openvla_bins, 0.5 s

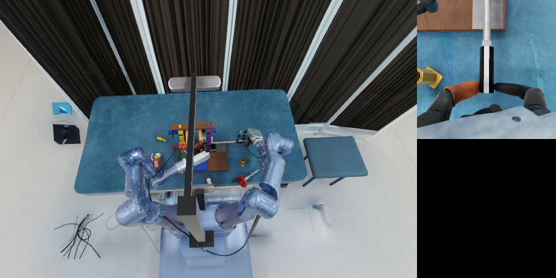R 218 15 1341, -50 45 74, -5 -87 50, 18, tips 4 103 107, -8 120 133, -13 79 74, -29 85 66, -47 88 59. L -42 23 1202, -6 -73 68, 100 -6 2, 16, tips -3 104 108, 14 122 132, 23 76 91, 36 82 75, 55 87 71. Camera 1265, -1 -48 -88

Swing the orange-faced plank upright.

120 129 128 128 128 128 0 128 128 128 128 128 128 128 128 128 128 128 128 128 128 128 128 128 128 128 128 128 0 128 128 128 128 128 128 128 128 128 128 128 128 128 128 128
